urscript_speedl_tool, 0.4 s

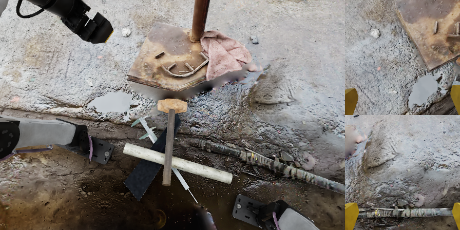R 420 383 118, 17 87 46, 93 2 -37, 94. L -197 408 362, 24 90 36, 72 8 -69, 94. Camera 708, 0 96 28, 100 1 0

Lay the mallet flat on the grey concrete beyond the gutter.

speedl(in_tool([0.000, 0.000, 0.000, 0.00, 0.00, 0.00]), a=5) # right
rq_move(0) # right
speedl(in_tool([0.024, 0.138, 0.080, -0.38, -0.03, 1.28]), a=5) # left
rq_move(0) # left
